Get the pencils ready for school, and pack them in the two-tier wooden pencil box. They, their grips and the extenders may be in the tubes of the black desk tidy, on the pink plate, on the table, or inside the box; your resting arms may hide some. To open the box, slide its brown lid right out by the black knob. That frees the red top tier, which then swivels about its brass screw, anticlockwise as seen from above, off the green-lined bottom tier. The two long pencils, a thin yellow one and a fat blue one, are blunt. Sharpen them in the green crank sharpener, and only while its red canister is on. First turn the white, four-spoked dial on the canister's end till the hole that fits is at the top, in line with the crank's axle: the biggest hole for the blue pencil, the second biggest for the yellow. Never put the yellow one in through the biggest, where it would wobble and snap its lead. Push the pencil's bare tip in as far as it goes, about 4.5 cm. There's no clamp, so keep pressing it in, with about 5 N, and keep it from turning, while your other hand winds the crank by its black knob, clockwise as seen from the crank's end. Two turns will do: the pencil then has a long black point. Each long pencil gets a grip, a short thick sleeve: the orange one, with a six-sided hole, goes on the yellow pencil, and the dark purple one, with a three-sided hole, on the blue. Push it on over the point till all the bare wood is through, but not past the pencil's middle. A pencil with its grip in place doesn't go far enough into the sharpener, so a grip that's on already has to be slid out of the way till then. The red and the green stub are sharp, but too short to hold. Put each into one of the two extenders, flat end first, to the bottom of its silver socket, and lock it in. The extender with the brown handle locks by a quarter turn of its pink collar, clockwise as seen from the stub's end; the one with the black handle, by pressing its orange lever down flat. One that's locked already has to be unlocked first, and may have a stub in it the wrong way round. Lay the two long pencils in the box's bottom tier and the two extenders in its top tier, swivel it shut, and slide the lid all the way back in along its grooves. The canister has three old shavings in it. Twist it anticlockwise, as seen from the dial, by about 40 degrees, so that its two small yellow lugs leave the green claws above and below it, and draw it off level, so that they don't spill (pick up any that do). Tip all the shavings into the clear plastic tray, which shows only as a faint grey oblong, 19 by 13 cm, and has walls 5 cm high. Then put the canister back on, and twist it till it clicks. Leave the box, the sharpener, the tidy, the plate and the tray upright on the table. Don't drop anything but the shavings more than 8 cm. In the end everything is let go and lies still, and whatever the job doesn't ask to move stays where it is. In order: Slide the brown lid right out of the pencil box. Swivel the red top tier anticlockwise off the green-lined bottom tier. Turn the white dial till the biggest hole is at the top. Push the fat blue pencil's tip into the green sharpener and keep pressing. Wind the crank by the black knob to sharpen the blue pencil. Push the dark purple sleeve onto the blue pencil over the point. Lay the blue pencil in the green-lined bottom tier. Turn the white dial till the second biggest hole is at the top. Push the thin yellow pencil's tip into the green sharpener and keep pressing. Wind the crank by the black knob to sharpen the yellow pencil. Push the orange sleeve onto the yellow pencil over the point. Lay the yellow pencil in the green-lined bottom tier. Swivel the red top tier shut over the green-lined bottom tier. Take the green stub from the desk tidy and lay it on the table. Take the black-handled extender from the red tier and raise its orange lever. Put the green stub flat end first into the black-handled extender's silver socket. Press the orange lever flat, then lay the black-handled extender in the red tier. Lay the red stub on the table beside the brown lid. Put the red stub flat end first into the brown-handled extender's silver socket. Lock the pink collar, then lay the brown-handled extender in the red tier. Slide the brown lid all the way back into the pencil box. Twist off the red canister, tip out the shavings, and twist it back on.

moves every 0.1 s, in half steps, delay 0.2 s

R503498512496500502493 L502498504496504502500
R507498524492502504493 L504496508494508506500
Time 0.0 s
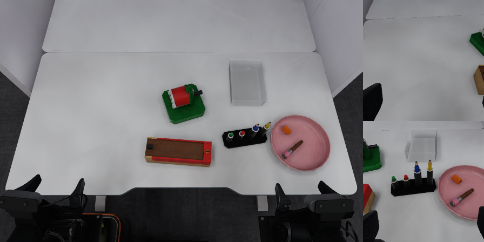C565 R570657279497554584600500504100 L426653284507549587600503491100

R508496552484502505478 L507494516488514511492
R510496576478502505480 L511488521485520515492
R507494570482502503491 L511486521487518513495
R497494572486500501479 L511486525489518515492
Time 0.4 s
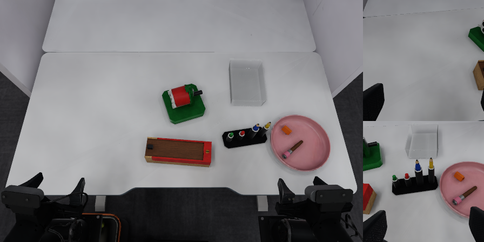C565 R570658285495561579600504504074 L427653285509555583599506485093

R490500577486494503480 L513488527487520515493
R489498559492492502491 L511488521492516510500
R492494534498496500500 L507490514498510506500
R493490514502502498500 L502492508
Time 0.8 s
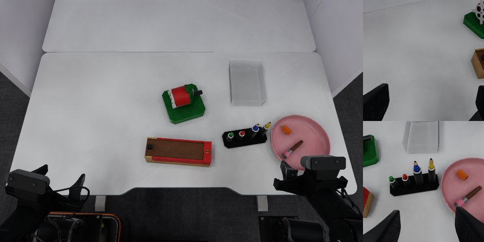C565 R570659295492569572600505505054 L428652288513563577596512475086

R490496533496504496500 L507490514496508506500
R477504555492502494483 L513490525490516510492
R464508576494500494483 L520492533487522513492
R460508576496498494492 L522492533487524513500
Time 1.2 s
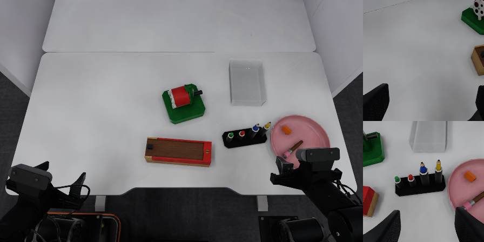C565 R567660298490572569599506508045 L429652290513566574594514470083

R451516566496492494485 L520494535489522515493
R443522561494488494485 L522496537489522515493
R439526555494486494493 L522498537489524515500
R434530549496486496487 L528502537489526513493
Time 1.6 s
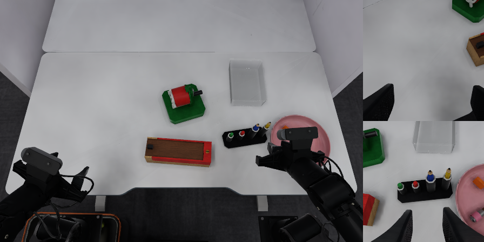C565 R560664309491576565599503511023 L432652295516573566589519458073

R430534543496484496487 L530504539489526513493
R430536537496484496494 L532504537488524511500
R427538532494484496495 L534506536489526513493
R425542526494484496495 L534506536491526512493
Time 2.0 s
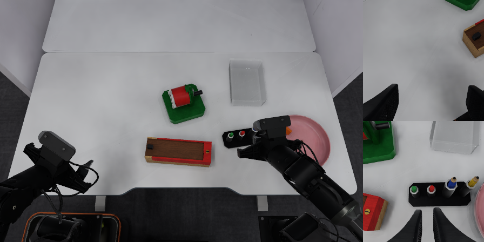C565 R549671315487579560598501519010 L435653300518580557580522444067

R427542522496484496500 L532508535491526512500
R427546514496484496496 L534512534491526512493
R426548508494482498500 L536516534491526514493
R426548504494482498500 L538518534491526514500
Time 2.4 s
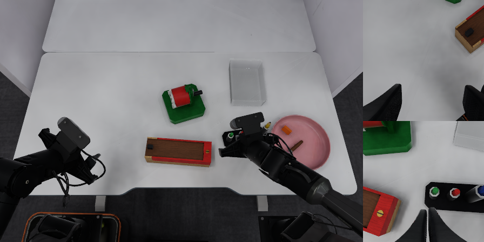C565 R538679317485582555596500527000 L440656305519585548570523432058

R428550499494482498500 L540522536489528515493
R428552495494482496500 L542528536489530515494
R440546493494486498500 L539526530491526512500
R452536494496488498500 L545534530489530513493
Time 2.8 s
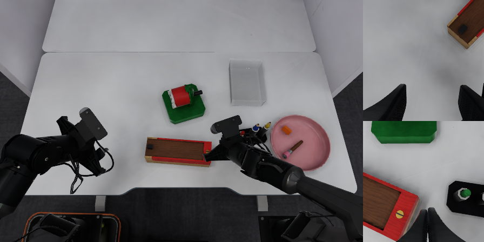C565 R527688316481585549593500536000 L445660310518591538557522421049

R460530496496490498500 L552542532487534517493
R472518499498492498500 L558552533485538519491
R482510501 L562558531485540519494
R490504504 L543540520490528510500
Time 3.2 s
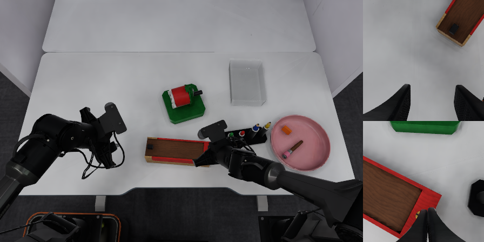C565 R521694315479587545591500541000 L453668315515595526540519410040

R492502504 L543542516490526510500
R494500504 L547550516489530513500
R494500504 L541542512490526510500
R496500504 L541550510490528510500
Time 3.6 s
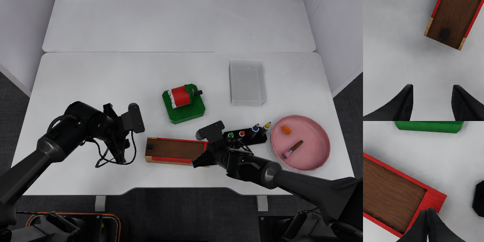C565 R520694315479587545591500542000 L460676318511598517524514404038

L542552508488528511500
L540550506490526510500
L536544502492524510500
L530538501492520508500
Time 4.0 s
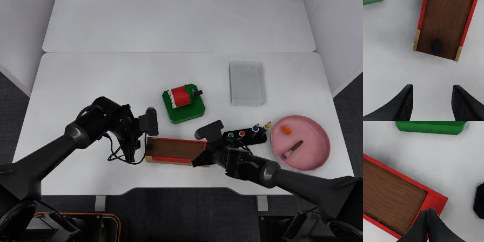C565 R520694315479587545591500542000 L465685319506599508509508401038

L526534503494518506500
L522528501494514504500
L520524501496512504500
L518518499498510502500
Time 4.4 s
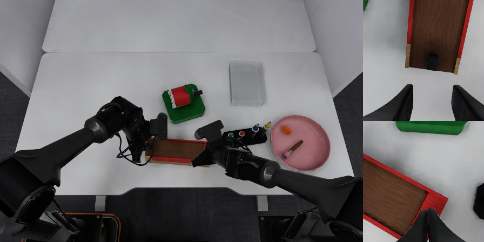C565 R520694315479587545591500542000 L469691319502600504499504400038

L516516499498510502500
L516514499498510502500
L514516499496510502500
L514516499496510502500
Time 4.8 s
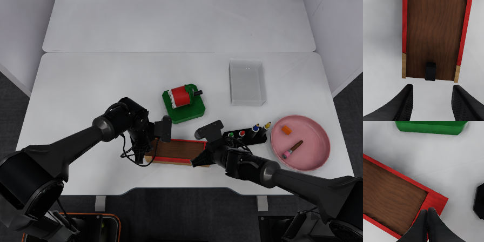C565 R520694315479587545591500542000 L471693319501600502495502400038

L512512499498506502500
L510506500
L508502500
L506502500
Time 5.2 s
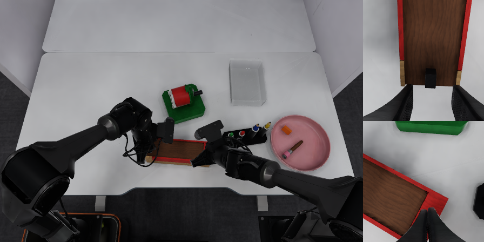C565 R520694315479587545591500542000 L472695319500600501492501400038

L506502498
L506502498
L506502500
hold
hold
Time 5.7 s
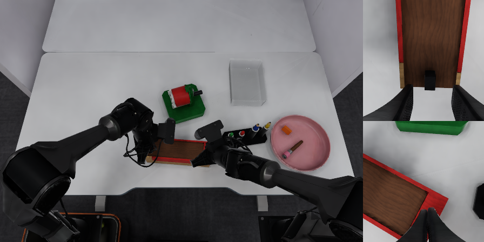C565 R520694315479587545591500542000 L472695319500600501491501400038

hold
hold
R500506500500500500505 L500504500500500500495
R500512500 L500510502500500500495
R500522500 L500520502500500500493
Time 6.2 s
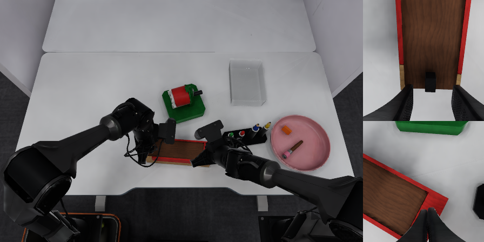C565 R519694315479587545590500543000 L472696319500600501491501400036

R502530498 L498526502500500500495
R506528496 L496522500
R510526492 L494522498
R512524491498502496500 L494522496
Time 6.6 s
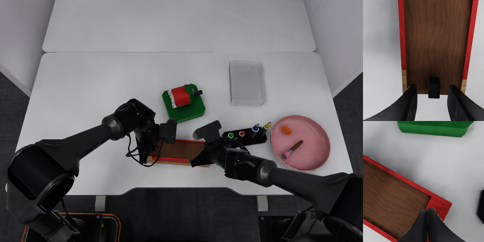C565 R518697316478586546590500543000 L473698320500600502491502400030

R514524489 L494522496
R516524489496502496500 L494518496
R516522489494502496500 L494516496
R514520489496502496500 L494510496
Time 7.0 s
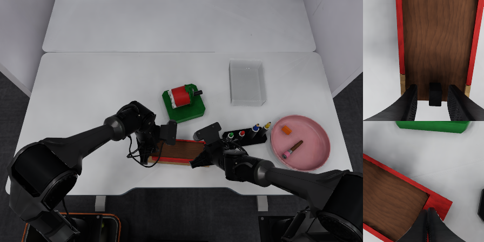C565 R519699316479586546590500543000 L473701320500600502491502400030

R514518489496502494500 L494508494
R514516489496504496500 L494506494
R516516489496504496500 L494506494
R516516489496504496500 L494506494498500502495
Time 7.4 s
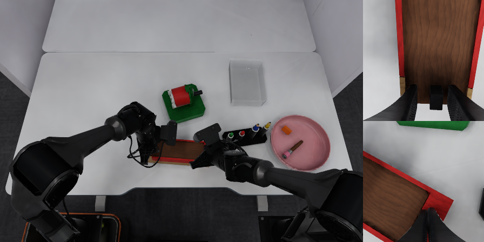C565 R519700316479586545590499544000 L473702320501600502491502400030

R516516489496502494500 L492506494498500502495
R516516489496502494500 L494504496498500500490
R516516491496502494500 L496502498500500500490
R514514491496502496500 L498500500500500500490
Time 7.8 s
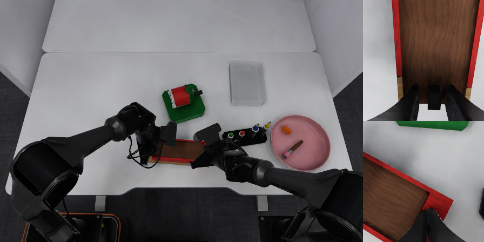C565 R519700316479586546590500543000 L473702319500600501491501400022

R512514491496502496500 L498500502500498500491
R510512492 L498498502500498500493
R510510494 L500498500500498500494
R508510494 L500498500500500500495
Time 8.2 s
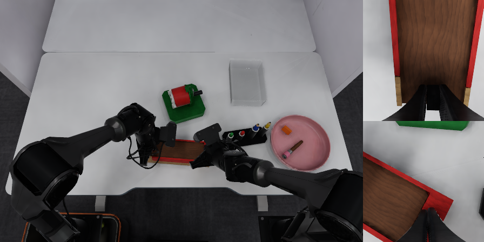C565 R519700316479586546590500543000 L473702319500600501491501400012

R508510494 L500498500500500500495
R508510494 L500498500500500500505
R508510494
R506510494
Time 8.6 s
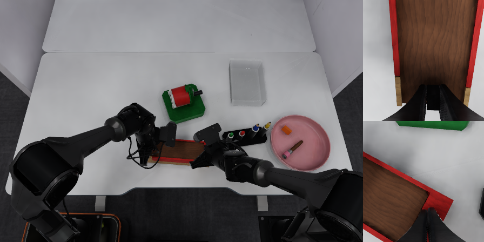C565 R519700316479586546590500543000 L473702319500600501491501400012

R506510494
R508510494
R508510494
R508510494
R508510494
R508510494
R508510494
R506510494
R508510494
R508510494
R508510494 L494500502
R506510494 L488500503
R508510494 L472500501
R508510494 L454500500
R508510494 L438500501
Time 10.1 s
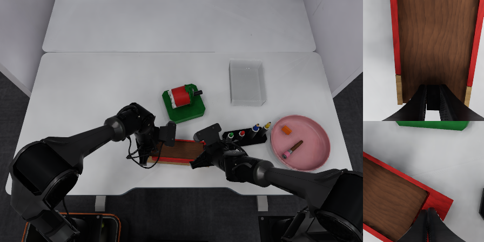C565 R519700316479586546590500543000 L471702319500600501491501400012

R508510494 L430500503
R506510494 L428500503
R508510494 L426500504
R508510494 L426500504
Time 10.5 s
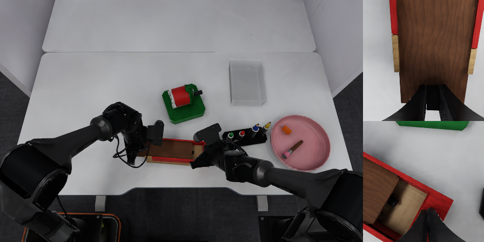C565 R519700316478586546590500543000 L460702320500600501491500400012

R508510494 L426500504
R506510494 L430500503
R508510494 L438500503
R508510494 L452500502
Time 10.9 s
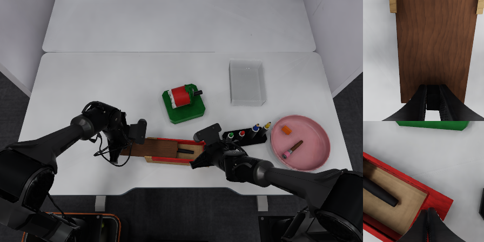C565 R519700316478586546590500543000 L447702321500600500491500400012

R508510494 L462500500
R508510494 L468500500
R508510494 L474500499
R506510494 L478500499
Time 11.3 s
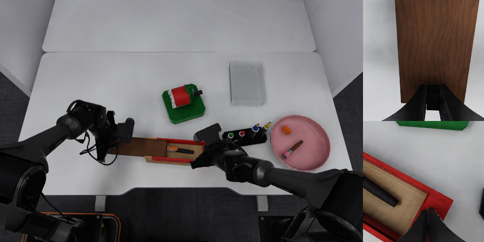C565 R519700316478586546590500543000 L440702322500600501491501400012

R506510494 L482500497
R508510494 L488500497
R508510494 L488500497
R508510494 L486500497
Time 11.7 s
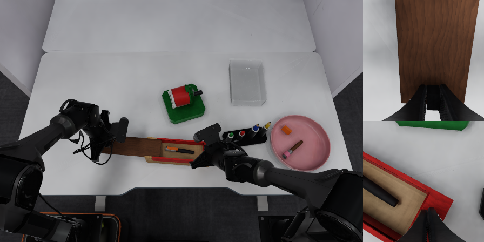C565 R519700316478586546590500543000 L436702322500600501491501400012

R508510494 L486500497
R508510494 L492500496
R508510494 L498500496
R508510494 L500500496
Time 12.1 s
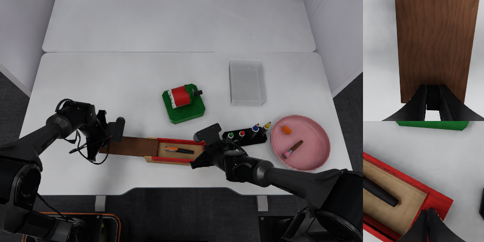C565 R519700316478586546590500543000 L434702322500600501490501400012

R508510494 L502500496
R508510494 L502500496
R508510494
R506510494
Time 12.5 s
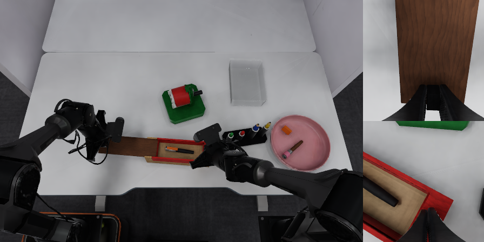C565 R519700316478586546590500543000 L434702322500600501491501400012

R506510494
R508510494
R508510494
R508510494
R508510494
R508510494
R508510494498500496490 L494500500500500502490
R508510494 L488500501
R508510494 L474500501
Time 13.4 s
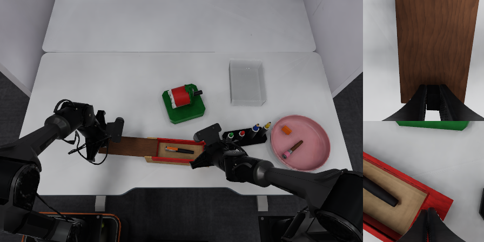C565 R519700316478586546590500543000 L434702322501600501491501400012

R508510494 L462500504
R508510494 L446500505
R510510494 L438502505
R510510496 L438522503
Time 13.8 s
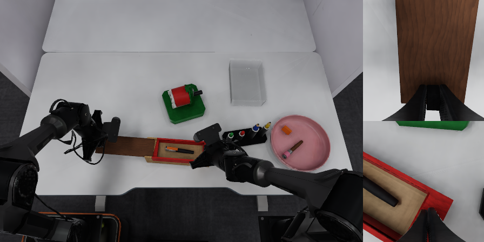C565 R519700316478586546590500543000 L429702323501600501491501400012

R508510496 L442540501
R506508496 L458562500
R506506496498502498500 L474572499
R506504498 L486558499
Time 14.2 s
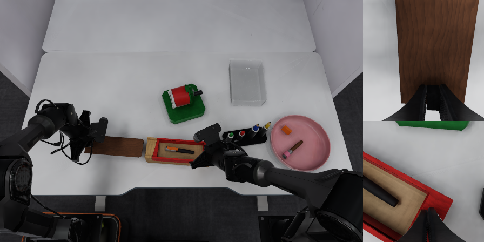C565 R519700316478586546590500543000 L419706323501600502491502400012

R502494500500500500500 L492546498
R498484502500500502500 L496540500
R496476502 L496534496
R496470502 L496526496
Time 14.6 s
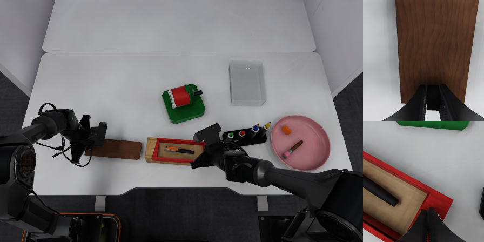C565 R519700315478587545590500544000 L418713323501600502491502400012

R494464506 L496520496
R492460510506500504500 L498516496
R487456515508500506500 L498516494
R481450517510498510500 L498514494
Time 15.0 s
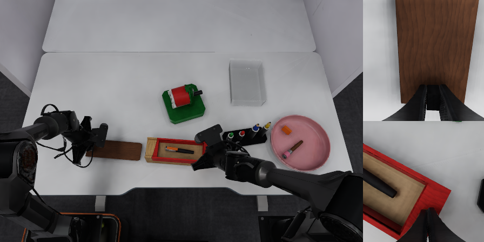C565 R521700313482589542591499542000 L418715323501600502491502400012

R477446517510498510500 L498514494
R477444519510498510500 L498512494
R475448519508498510500 L498512494496498502519
R475452521511498512500 L498508496498498502519
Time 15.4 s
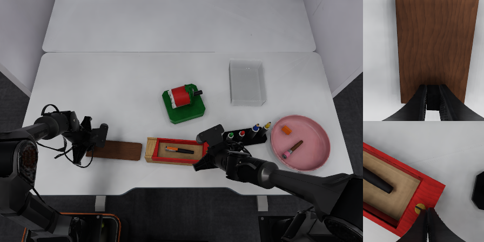C565 R522698313483589542591498542000 L418715323501600502491502400012

R475454521511498512500 L498506498498500502513
R473456523511498512500 L496504498
R473456523511498512500
R475456523511498512500
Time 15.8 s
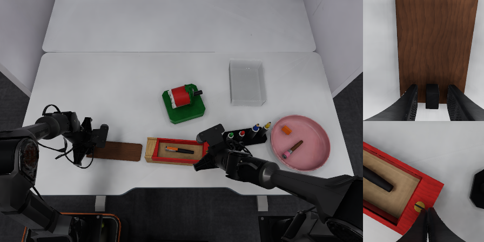C565 R523698312483590541591497542000 L418717323501600501491501400029

R481466519508500510500
R488480511504500506500
R494490504
R496496502
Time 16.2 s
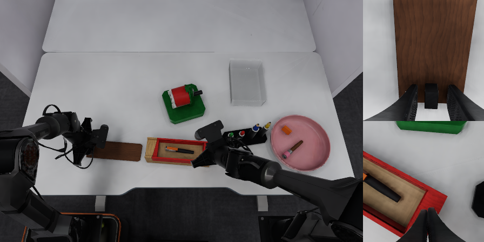C565 R520693315479587545590500543000 L418717323500600501491501400029

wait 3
L500490500
L500482500
R514492501500504500500 L510458502
R528486501500510500500 L522436501500500498500
R560468501500520500500 L548420498498500494510
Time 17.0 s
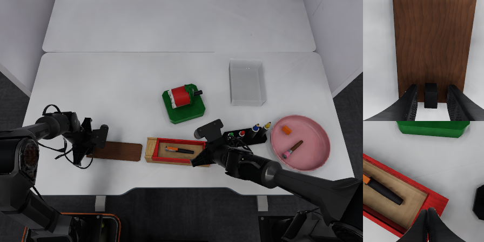C565 R519692315478587545590500543000 L418715322500600500491500400029

R588460500500528498500 L570416495498500492510
R598460495498530496500 L582426492496500492515
R596466491496528496500 L584436490496498492511
R590468490496526494500 L580444490494498492505
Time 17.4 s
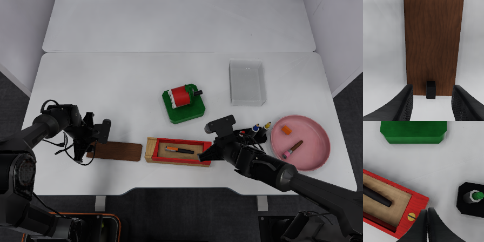C565 R529684317482585549595502531000 L426703322502600499490500400043

R586470490494524496500 L582450490494498490511
R582472490494524496500 L586452490496498490511
R574472492496522496500 L586456490496498490506
R556476495498518498500 L588460490496498490512
